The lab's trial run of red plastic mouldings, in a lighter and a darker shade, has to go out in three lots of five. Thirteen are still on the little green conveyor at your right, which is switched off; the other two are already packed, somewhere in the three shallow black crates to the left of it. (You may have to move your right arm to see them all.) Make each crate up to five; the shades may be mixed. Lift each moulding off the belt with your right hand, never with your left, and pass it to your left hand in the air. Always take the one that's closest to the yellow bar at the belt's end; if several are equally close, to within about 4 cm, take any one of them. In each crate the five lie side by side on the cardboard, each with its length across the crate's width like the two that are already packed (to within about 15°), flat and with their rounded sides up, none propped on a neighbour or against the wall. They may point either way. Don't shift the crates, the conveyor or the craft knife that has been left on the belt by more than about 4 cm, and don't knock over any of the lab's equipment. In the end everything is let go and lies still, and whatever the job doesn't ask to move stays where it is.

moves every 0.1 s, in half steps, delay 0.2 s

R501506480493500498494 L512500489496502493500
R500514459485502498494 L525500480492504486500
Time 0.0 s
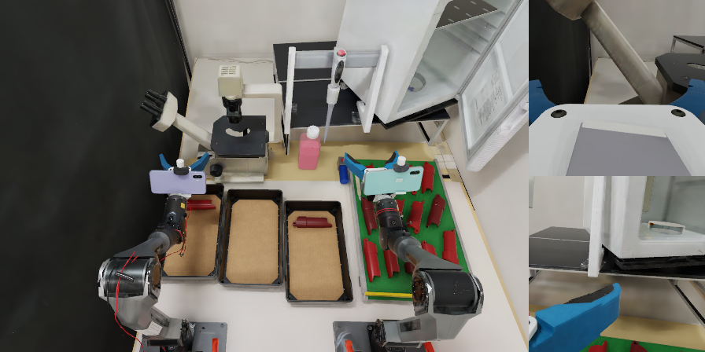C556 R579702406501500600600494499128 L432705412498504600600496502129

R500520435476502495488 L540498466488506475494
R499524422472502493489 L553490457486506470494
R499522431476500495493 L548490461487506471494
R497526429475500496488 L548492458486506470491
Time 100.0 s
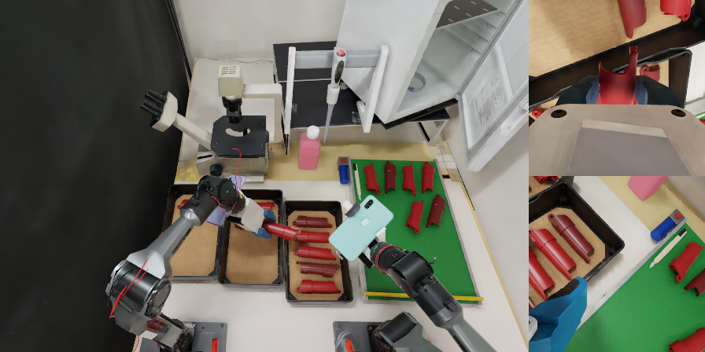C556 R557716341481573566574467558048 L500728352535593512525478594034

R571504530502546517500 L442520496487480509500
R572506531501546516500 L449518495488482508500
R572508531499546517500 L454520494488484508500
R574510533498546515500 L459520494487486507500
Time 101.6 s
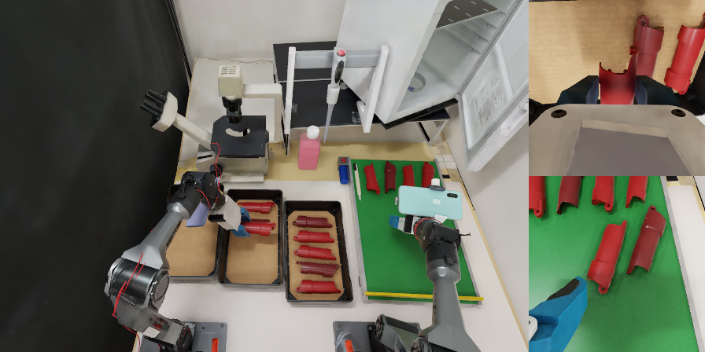C556 R603727356520578559597491478048 L482734354525597507503492600034

R543502523505520509500 L493508493
R535500520505516509500 L495506494
R528498518505514506500 L496504496
R525498518505512506500
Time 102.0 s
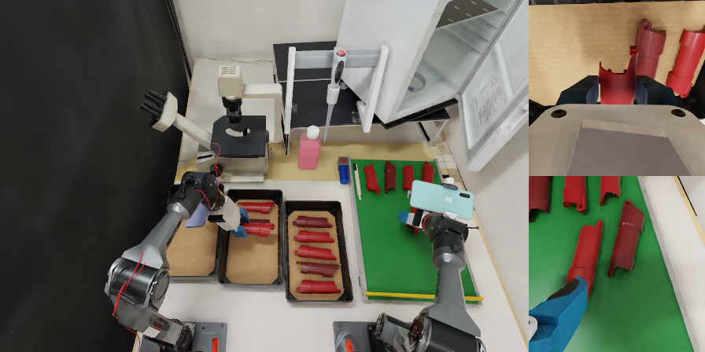C556 R611729358523580556594495467048 L482734354524597506503493600034

R522498518506510503500
R523496517506510503500
R522496515504510504500
R521496514504510504500
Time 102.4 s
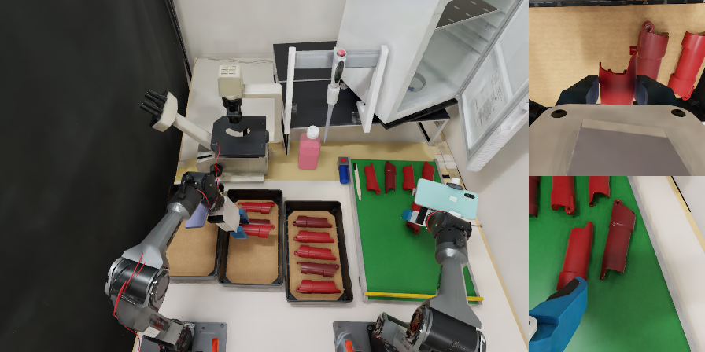C556 R614730360524580555593497464048 L481735353524597505503494600034

R515494513506508503500
R509494510506506503500
R507492510506506503500
R507492510506506503500
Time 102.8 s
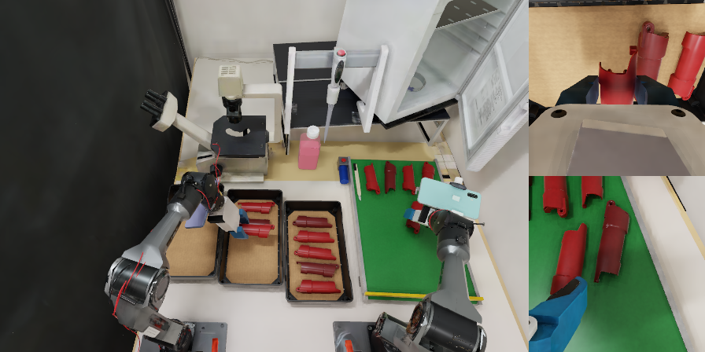C556 R616731360525580554592497462048 L481735353524597505503494600034

R505494509506506503500
R505494509504504502500
R505494509
R504496504
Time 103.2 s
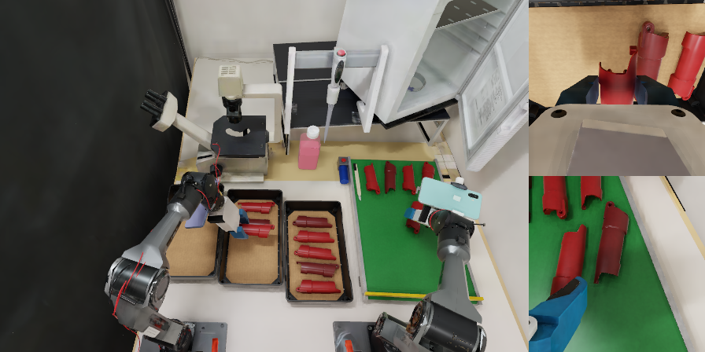C556 R616731361525580555592498461048 L481735353524597505503494600034

R503498503
hold
hold
hold
